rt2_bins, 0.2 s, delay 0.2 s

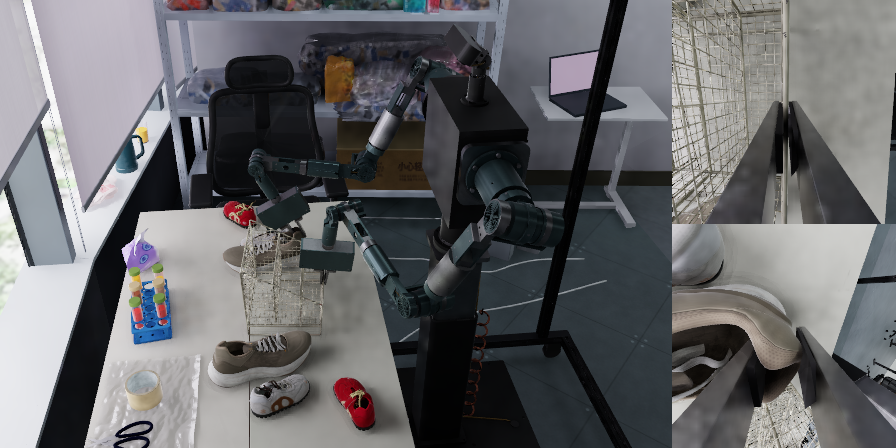R 422 -334 94, -45 0 -89, -89 -8 45, 19. L 369 -72 113, 7 -25 -97, -99 10 -10, 3. Camera 500 1497 1386, -9 -82 -56, -99 11 0

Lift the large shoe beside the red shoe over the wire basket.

0 129 128 153 131 117 128 255 128 128 128 128 129 127 57
